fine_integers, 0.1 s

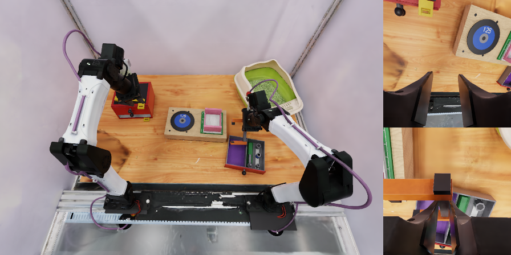R 313 -222 116, 49 6 -87, 3 -100 -5, 14. L 347 254 272, 43 -11 -90, 18 -96 20, 39. Camera -115 11 854, 50 2 -86, 2 -100 -2
31328,-22182,11633,-29852,-276,-7899,1376,34708,25367,27204,28939,3362,6369,3940

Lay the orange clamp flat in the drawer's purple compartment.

26175,-21947,8690,-30902,1367,-1422,0,34708,25363,27220,28937,3361,6372,4040
